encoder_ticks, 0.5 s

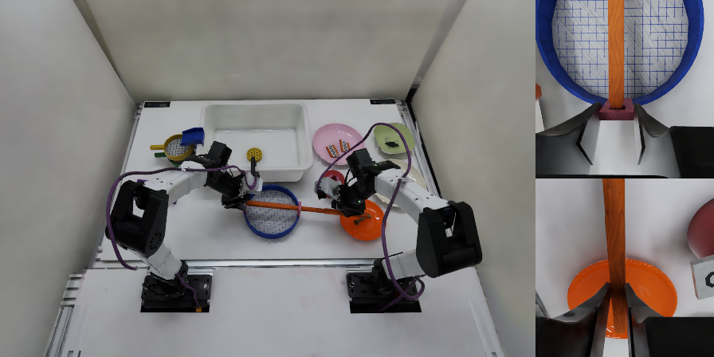R joints 15 80 48 -51 -19 -68, 219 -220 63, 3 33 -94, 100 -10 -1, 14. L joints -23 92 55 -38 41 67, 251 105 72, -7 -68 -73, -100 9 0, 32. Camera -201 36 959, 52 0 -85, -1 -100 0
2221,2963,2597,1466,1834,1278,14,1791,3097,2677,1614,2509,2808,32

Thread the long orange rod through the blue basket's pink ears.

2222,2964,2596,1462,1833,1277,0,1796,3089,2683,1599,2517,2817,25
